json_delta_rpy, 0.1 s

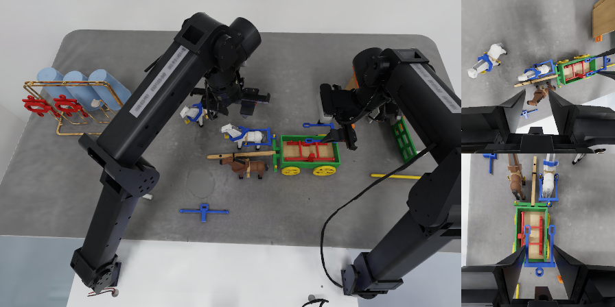R 352 -233 127, -1 35 -94, 100 3 0, 51. L 357 -8 194, 9 -19 -98, -24 -96 17, 44. Camera 3 -16 717, 43 3 -90, 3 -100 -2

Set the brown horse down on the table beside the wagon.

{"right": {"grip": 0.45}, "left": {"position": {"x": -4.5, "y": -2.4, "z": -3.7}, "rotation": {"roll": 0.6, "pitch": 0.0, "yaw": -4.1}, "grip": 0.47}}
